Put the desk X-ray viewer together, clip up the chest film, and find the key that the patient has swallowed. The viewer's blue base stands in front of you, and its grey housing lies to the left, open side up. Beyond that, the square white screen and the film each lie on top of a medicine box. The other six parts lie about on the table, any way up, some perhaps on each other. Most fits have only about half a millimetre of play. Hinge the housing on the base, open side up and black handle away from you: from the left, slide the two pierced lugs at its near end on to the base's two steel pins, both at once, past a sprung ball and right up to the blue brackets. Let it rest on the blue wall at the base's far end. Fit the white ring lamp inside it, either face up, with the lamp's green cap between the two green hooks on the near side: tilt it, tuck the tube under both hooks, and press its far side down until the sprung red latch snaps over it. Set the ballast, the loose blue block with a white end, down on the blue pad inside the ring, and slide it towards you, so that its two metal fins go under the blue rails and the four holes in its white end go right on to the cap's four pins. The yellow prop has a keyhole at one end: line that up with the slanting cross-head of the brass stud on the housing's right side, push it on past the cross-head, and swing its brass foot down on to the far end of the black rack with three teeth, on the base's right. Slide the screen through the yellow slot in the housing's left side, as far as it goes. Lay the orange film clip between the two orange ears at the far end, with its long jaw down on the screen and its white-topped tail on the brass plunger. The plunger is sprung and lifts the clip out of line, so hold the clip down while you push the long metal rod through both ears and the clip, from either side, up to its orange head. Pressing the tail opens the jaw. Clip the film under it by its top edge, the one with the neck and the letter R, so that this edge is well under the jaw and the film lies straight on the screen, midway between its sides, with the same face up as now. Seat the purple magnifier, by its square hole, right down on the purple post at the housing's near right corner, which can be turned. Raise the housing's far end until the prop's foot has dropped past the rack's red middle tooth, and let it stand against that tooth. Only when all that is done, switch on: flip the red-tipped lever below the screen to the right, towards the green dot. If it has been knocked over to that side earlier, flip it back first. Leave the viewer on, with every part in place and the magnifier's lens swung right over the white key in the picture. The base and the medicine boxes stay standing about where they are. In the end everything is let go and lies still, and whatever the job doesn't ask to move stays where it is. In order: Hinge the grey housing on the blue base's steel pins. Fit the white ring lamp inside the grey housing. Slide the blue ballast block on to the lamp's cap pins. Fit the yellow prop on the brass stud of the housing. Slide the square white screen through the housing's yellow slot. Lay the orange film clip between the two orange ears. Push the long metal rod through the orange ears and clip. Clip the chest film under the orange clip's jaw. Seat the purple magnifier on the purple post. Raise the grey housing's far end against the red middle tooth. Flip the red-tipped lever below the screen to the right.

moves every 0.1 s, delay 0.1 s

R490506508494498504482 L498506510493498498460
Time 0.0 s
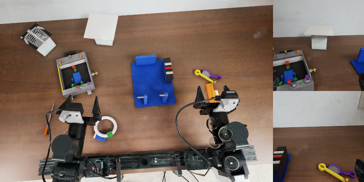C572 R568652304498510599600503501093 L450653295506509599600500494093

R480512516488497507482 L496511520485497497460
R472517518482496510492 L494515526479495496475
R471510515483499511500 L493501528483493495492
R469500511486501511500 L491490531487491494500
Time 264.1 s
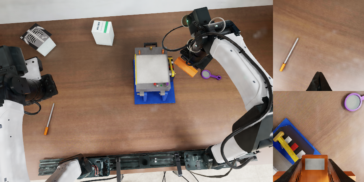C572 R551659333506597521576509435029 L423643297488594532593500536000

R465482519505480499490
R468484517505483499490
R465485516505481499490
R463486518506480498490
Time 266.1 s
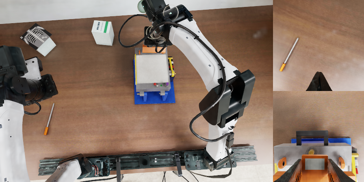C572 R517656353494593537600507499029 L423643297488594532593500536000

R488507497499496502490
R489506496499497502490
R489504495499497502490
R489502495499497502490
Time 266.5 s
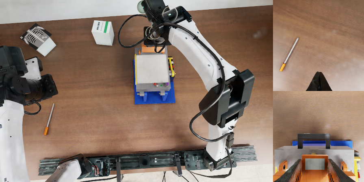C572 R516657354493592539600508500029 L423643297488594532593500536000

R490501495499497502490
R489499496499498502490
R490499496499498502490
R491499497499498502490
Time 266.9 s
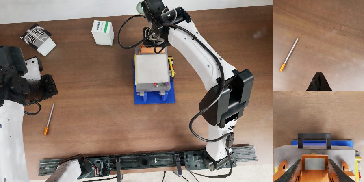C572 R515657354493592539600508501029 L423643297488594532593500536000

R494499498
R497499500
R498498500
R499497501
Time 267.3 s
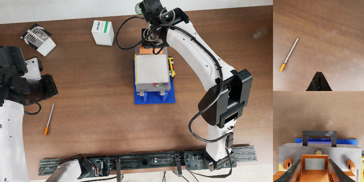C572 R514658353491592537600509503029 L423643297488594532593500536000

R499496501
R499496502
R499497501
hold
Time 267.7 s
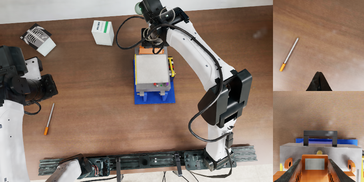C572 R514657353490592538600509503029 L423643297488594532593500536000

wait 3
R501503501
R501506501
R501507501
R502510500501500500490
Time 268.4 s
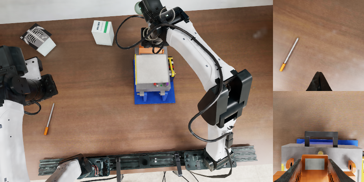C572 R513657353490592538600509503029 L423643297488594532593500536000

R503514499
R505514496
R504506497
R504502498
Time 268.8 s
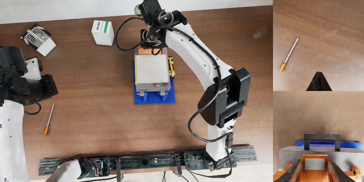C572 R513660354490592539599510503029 L423643297488594532593500536000

R504502498
R504502498
R504502498
R504500498
R503497499
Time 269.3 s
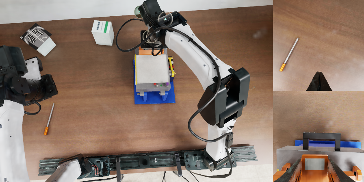C572 R513661354490592538600509503029 L423643297488594532593500536000

R502495500
R502495500
R502494500
R501494500
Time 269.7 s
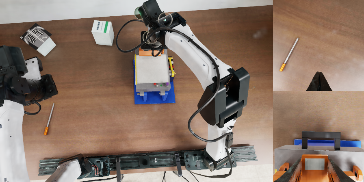C572 R513662354490592537600509503029 L423643297488594532593500536000

R501493500
R500494500
R500496500
hold
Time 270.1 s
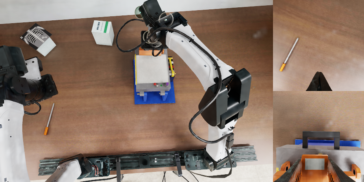C572 R513661353490592538599510503029 L423643297488594532593500536000

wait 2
R501503501
R502506501
R502507501
R502505500
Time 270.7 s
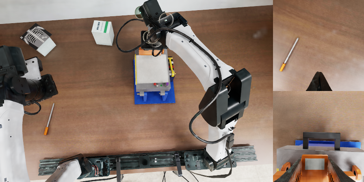C572 R513661354490592539599510503029 L423643297488594532593500536000

R501502501
hold
R501501501
hold
R502501501
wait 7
R502502500500501499490
R505502500
R505502500
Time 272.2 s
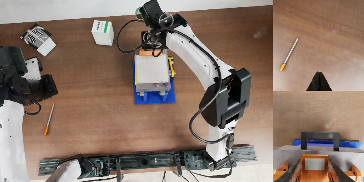C572 R514662354490592539599509503029 L423643297488594532593500536000

R504500501
R503499501
R503499500
R502499500
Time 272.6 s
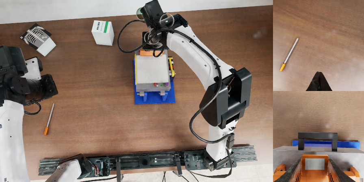C572 R514663354490592538600509503029 L423643297488594532593500536000

R501498500
R501498500
R501498500
R501498500
R501498500
R501498500
R501498500
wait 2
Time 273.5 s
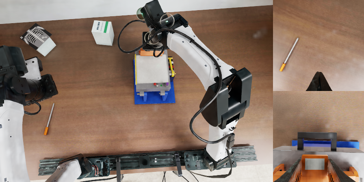C572 R515663354490592539600509503029 L423643297488594532593500536000

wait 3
R500503500500500497490
R500506500500500494490
R500506500500501494490
R501506501500501495490
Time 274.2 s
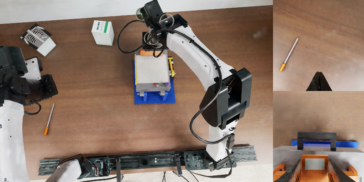C572 R515663354492592539600507503029 L423643297488594532593500536000

R501505503500501496490
R500505503
R500505503
R500505503
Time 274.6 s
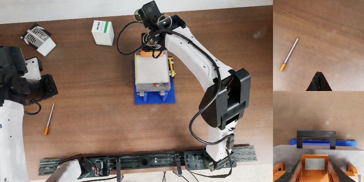C572 R515663353494592540600505503029 L423643297488594532593500536000

R500506504
R500507504
R500508503
R500508501
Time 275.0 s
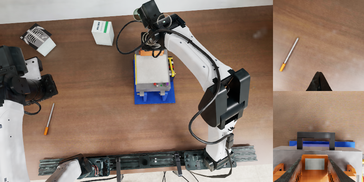C572 R515662354495591540600504503029 L423643297488594532593500536000

R500507500
R500505499
R500504499
R500503499
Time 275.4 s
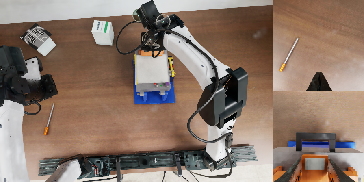C572 R515663354496592540600503502029 L423643297488594532593500536000

R500502499
R500502499
R500502499
hold
R500502499
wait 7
R500504499499500499490
R499507500499500497490
R499506500
R499503500
hold
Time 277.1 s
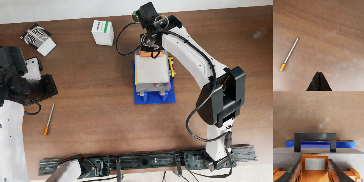C572 R515665354498592539600501502029 L423643297488594532593500536000

hold
hold
hold
hold
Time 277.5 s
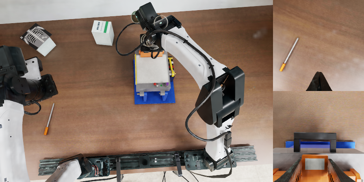C572 R515665354499592539600501502029 L423643297488594532593500536000

hold
hold
L497504496500492497540
L495508491500485493540
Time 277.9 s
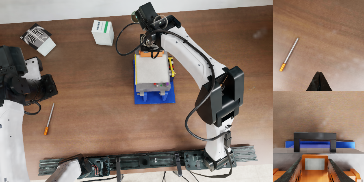C572 R515665354499592539600500502029 L423643297488594532593500536000

L493512487499480490538
L494512486500477489517
L495512486500476488508
L495512485501476488500
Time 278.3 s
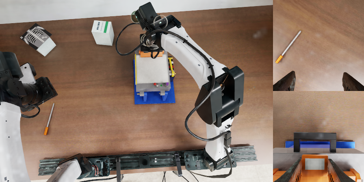C572 R515665354499592539600500502029 L420645294489595529586494551055

L495513485501476488500
L496513486501476488500
L496512487501476488500
L495512488501476488500
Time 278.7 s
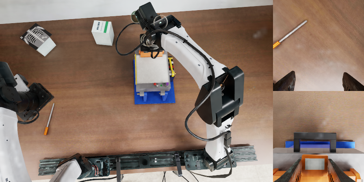C572 R515665354499592539600500502029 L417650288493596527567485573055

L495512488502476488500
L496512488502476488500
L496512489502476488500
L496511489502476488500
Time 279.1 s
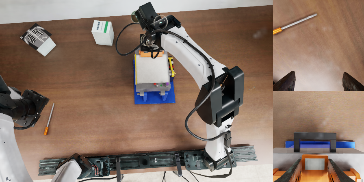C572 R515665354499592539600500502029 L414654283497597525544479587055

L495512489502476488500
L495512489503476489500
L495511490503476489500
L496511490503476489500
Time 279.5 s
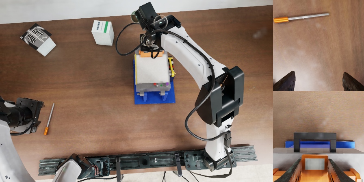C572 R515665354499592539600500502029 L412657279500597526522475594055

L496511490503476488500
L496512489503476488500
L495511490503476488500
L496511490503477489500
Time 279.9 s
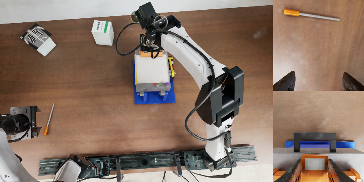C572 R515665354499592539600500502029 L409661274504596528491472596055

L496511491503477488500
L496512490503477488500
L495513491503477488500
L495514491503477487500
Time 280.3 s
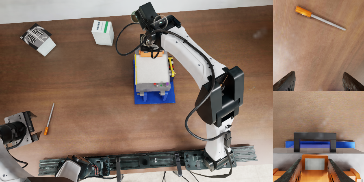C572 R515665354499592539600500502029 L406664270506595532465472589055

L496514491503476487500
L496515491503476486500
L496515491503477486500
L496515491504477486500
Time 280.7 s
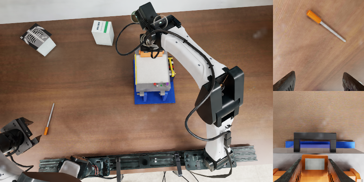C572 R515665354499592539600500502029 L404667266506593536444473578055

L496514491504477486500
L496514491504477486500
L495514491504477486500
L496514491505477486500
